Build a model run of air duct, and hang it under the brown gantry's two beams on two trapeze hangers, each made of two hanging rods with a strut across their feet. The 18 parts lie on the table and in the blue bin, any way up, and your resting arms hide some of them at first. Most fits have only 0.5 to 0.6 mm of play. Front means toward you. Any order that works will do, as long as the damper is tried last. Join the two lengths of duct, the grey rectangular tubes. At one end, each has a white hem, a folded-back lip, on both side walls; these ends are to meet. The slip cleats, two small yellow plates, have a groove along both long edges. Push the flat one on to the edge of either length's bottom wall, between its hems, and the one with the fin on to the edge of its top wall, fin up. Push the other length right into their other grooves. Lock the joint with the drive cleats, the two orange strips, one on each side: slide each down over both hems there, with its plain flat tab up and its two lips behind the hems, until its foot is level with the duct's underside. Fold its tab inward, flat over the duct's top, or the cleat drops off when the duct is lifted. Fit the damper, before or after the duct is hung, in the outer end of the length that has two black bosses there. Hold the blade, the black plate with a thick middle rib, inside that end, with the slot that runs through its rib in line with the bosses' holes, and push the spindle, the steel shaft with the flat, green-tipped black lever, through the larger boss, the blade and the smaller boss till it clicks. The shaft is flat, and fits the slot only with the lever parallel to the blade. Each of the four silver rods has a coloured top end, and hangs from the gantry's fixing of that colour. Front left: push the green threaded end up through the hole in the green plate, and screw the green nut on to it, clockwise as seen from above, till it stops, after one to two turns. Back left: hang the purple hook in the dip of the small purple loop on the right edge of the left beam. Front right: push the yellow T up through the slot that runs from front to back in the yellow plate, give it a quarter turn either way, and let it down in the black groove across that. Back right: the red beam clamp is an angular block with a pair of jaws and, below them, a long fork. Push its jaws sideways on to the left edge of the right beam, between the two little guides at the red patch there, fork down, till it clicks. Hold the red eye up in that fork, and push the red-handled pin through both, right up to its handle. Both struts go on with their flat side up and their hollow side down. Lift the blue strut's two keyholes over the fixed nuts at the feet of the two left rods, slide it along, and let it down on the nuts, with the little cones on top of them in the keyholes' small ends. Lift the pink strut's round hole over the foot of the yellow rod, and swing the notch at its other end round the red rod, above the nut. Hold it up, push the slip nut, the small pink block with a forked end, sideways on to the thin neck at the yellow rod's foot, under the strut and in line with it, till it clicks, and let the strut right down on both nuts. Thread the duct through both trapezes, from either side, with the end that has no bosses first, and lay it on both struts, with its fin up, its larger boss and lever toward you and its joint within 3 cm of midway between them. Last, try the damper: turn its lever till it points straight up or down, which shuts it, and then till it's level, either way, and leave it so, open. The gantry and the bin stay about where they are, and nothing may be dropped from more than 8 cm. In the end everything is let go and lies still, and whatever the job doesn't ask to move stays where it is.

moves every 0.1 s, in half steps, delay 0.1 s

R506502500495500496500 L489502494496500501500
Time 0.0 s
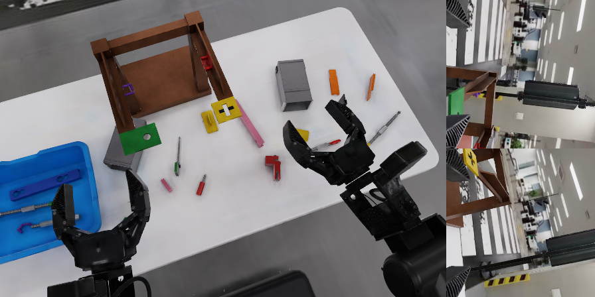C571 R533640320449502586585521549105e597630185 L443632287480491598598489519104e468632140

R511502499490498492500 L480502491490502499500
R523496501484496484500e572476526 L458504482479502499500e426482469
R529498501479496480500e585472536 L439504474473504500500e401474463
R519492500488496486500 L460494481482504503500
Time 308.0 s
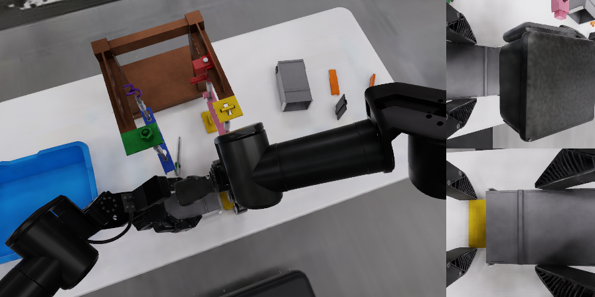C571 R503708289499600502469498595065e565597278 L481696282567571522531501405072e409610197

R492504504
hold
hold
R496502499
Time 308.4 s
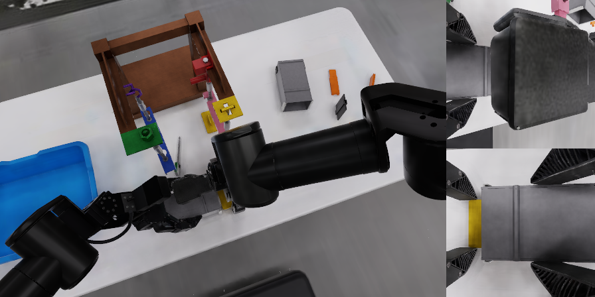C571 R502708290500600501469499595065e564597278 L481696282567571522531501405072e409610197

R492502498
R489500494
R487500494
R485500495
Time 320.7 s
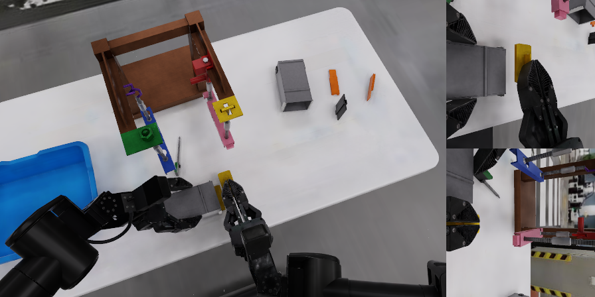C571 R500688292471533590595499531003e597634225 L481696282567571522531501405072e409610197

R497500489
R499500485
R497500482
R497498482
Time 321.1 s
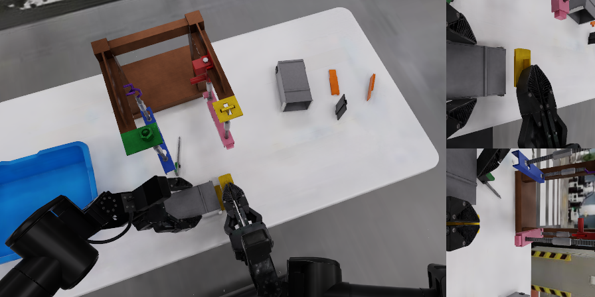C571 R500688290471533590595498531003e597634224 L481696282567571522531501405072e409610197

R497498484
R497498491
R497498495
hold
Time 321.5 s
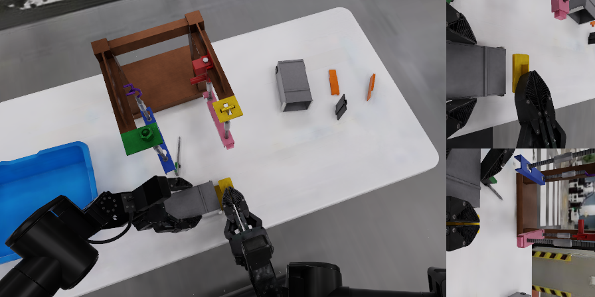C571 R500688288471533590595498531003e597634223 L481696282567571522531501405072e409610197

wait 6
R493502502
R489504503497502501499
R492504504
R496502505
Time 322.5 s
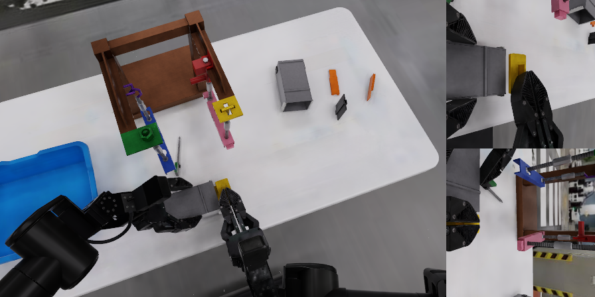C571 R498688287471533590595500531003e596634222 L481696282567571522531501405072e409610197

R500504506
R499504504
R499502504
R495500503
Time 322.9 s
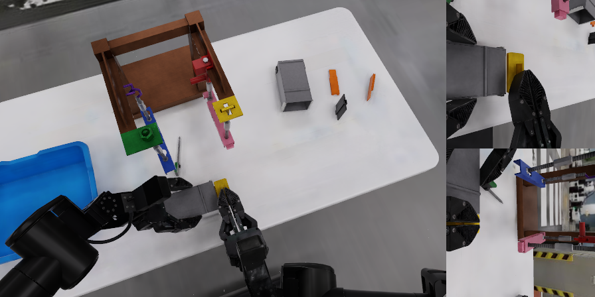C571 R497688287471533590595500531003e595635222 L481696282567571522531501405072e409610197

R492502499
R488502498
R486500498
R486500498
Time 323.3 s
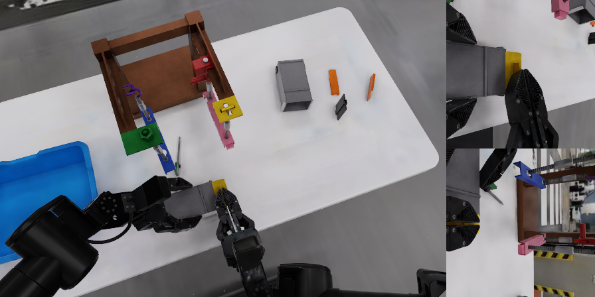C571 R496689287472534590595500530003e593635222 L481696282567571522531501405072e409610197

R483498494
R483498494
R485498495
R490498499
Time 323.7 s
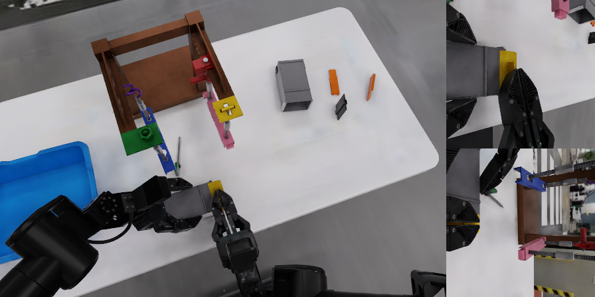C571 R493689286472534590595499530003e591636222 L481696282567571522531500405072e409610197

R494498500
R494498498
R494498498
R494498498
R494498498
R494498498
R494498498
R494498498499498502514
R494498498499498502509
R496498499499500502506
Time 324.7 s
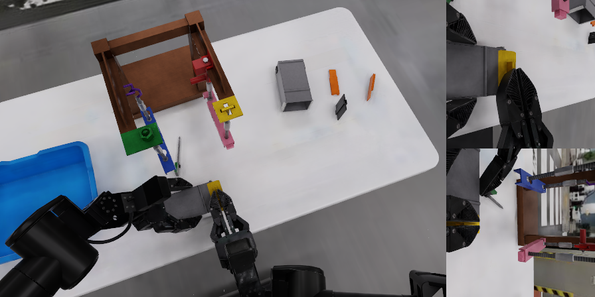C571 R492689286471534590595500531008e591636222 L481696282567571522531500405072e409610197

hold
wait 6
R505498491
R508494482
R516486465501498496500
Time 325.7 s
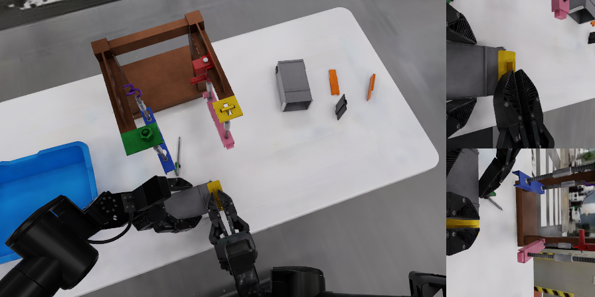C571 R492688285471533590595501530011e591636221 L481696282567571522531500405072e409610197

R520482452502496494500
R522486471504488487540
R524488497504482480540
R526486523506480475540
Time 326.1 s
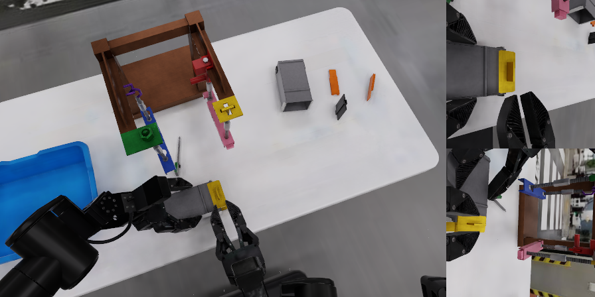C571 R496685279468534589593493536030e598634222 L481696282567571522531500405072e409610197

R521486532507476473540
R522484537507476473540
R524484537507476473530e539466540
R520484534507476473516e536464537
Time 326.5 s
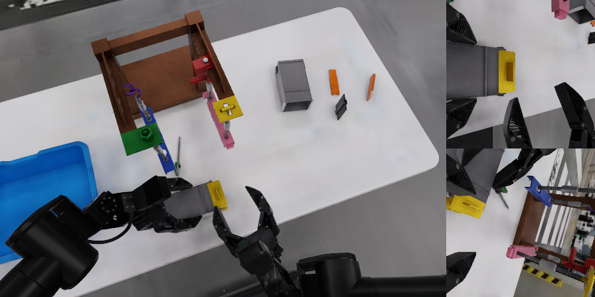C571 R501684285461538584582474551082e607627231 L481696282567571522531500405072e409610197

R525484540509478471506
R522484541509476471500
R524486537507476471500
R524488537507476473500
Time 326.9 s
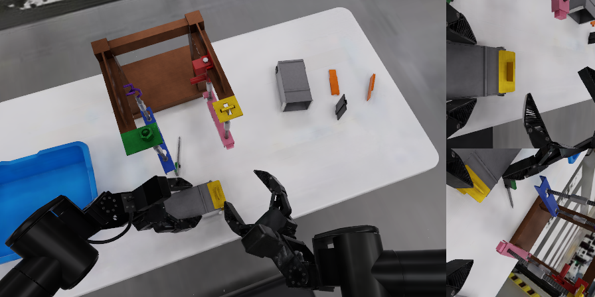C571 R506682292455543578564455562093e613619240 L481696282567571522531500405072e409610197

R524488537507476473500
R525490540509476471500
R522490541509476471500
R525494540507478471500
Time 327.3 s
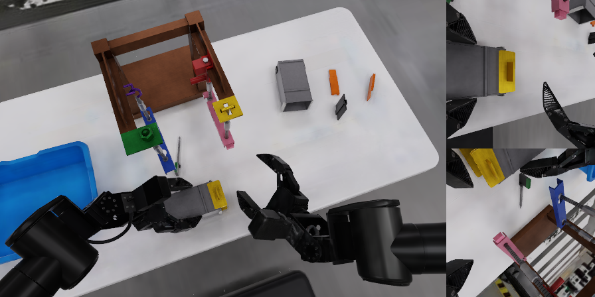C571 R511680299450549571541441570093e618611248 L481696282567571522531500405072e409610197

R524492542507476471500
R526494542507476471500
R527496545509478471500
R526498542507476471500
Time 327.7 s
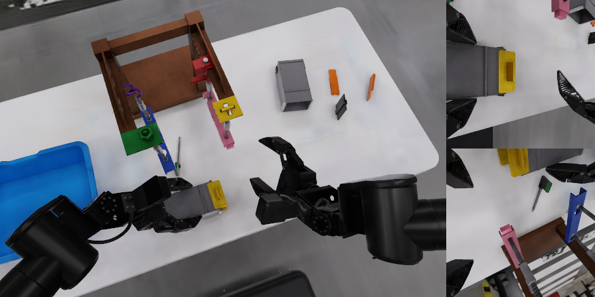C571 R515680307449557565515432572093e619603254 L481696282567571522531500405072e409610197

R528502543507476471500
R531502548509478471500
R529504545507478471500
R529502545507478471500
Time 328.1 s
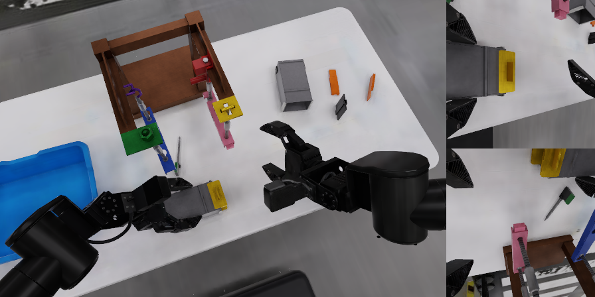C571 R520680315451565558486428568093e620596259 L481696282567571522531500405072e409610197

R529502547507478471500
R529504547507478471500
R531502548507478471500e499482510
R531504546507478471500e497484510
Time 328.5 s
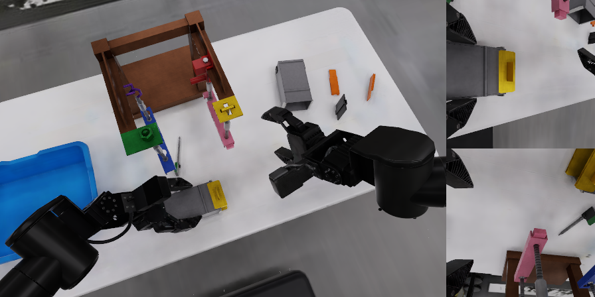C571 R524681324455572553459431560093e619590263 L481696282567571522531500405072e409610197

R531504548507478473500
R529502547507478473500
R529502547507478471500
R527502547507478471500
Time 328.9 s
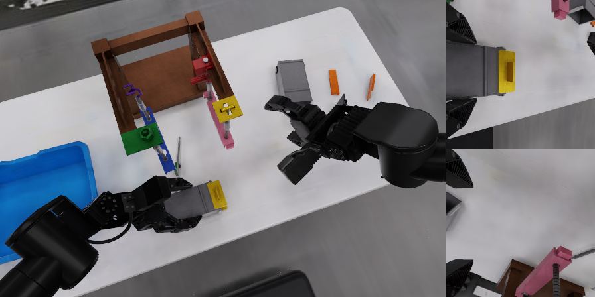C571 R530682332462579549436440548093e617587266 L481696282567571522531500405072e409610197

R526502549507478473500
R526502549507476473500
R529502547507476471500
R529500547509478471500
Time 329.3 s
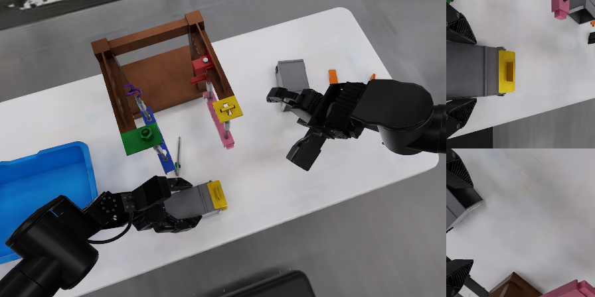C571 R535683341471584546417453532093e613583270 L481696282567571522531500405072e409610197

R529500547509478471500
R529502547507478471500
R527502547507478473500
R527502547507478473500
